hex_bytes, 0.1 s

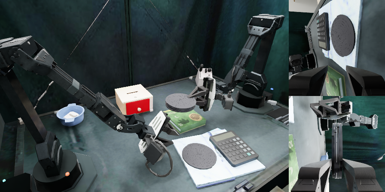R 185 376 661, -89 1 -45, -1 -100 -1, 17. L 97 438 494, 83 51 22, -49 86 -11, 34. Camera 509, 0 48 88, 100 1 0

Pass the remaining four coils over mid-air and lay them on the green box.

800800800800800800FF17597AA7D38DB79D7D84DB
